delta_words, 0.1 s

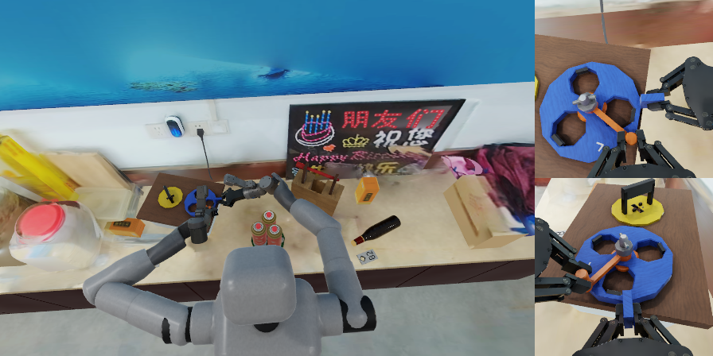R -239 1096 603, -90 44 -2, -2 -1 100, 10. L -274 1076 551, -4 70 71, 100 0 6, 14. Camera 1249, -2 83 55, 100 2 0

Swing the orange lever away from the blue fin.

R tipaway 0 close 10 L left 10 near 10 tipnear 1 cw 10 close 14
